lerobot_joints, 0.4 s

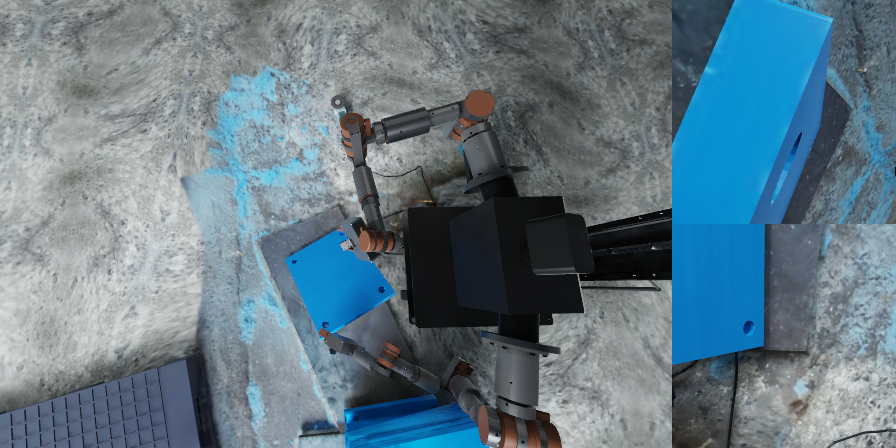R joints -6 91 16 -88 58 117 57, 398 -97 491, 40 -18 -90, 46 -81 37, 72. L joints -79 -93 113 -122 12 66 -96, 476 264 274, 65 -31 -69, 61 -33 72, 67. Camera 444 62 1497, -1 -21 -98, -100 3 0
{"right_j1.pos": -6.3, "right_j2.pos": 90.6, "right_j3.pos": 16.1, "right_j4.pos": -88.2, "right_j5.pos": 58.3, "right_j6.pos": 116.9, "right_j7.pos": 57.4, "right_grip.pos": 100, "left_j1.pos": -79.0, "left_j2.pos": -92.8, "left_j3.pos": 113.4, "left_j4.pos": -122.0, "left_j5.pos": 11.9, "left_j6.pos": 66.3, "left_j7.pos": -95.9, "left_grip.pos": 93}

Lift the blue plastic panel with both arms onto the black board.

{"right_j1.pos": -7.3, "right_j2.pos": 90.1, "right_j3.pos": 16.2, "right_j4.pos": -87.1, "right_j5.pos": 58.2, "right_j6.pos": 115.0, "right_j7.pos": 56.5, "right_grip.pos": 100, "left_j1.pos": -78.8, "left_j2.pos": -93.0, "left_j3.pos": 113.3, "left_j4.pos": -122.0, "left_j5.pos": 12.1, "left_j6.pos": 66.1, "left_j7.pos": -96.2, "left_grip.pos": 91}
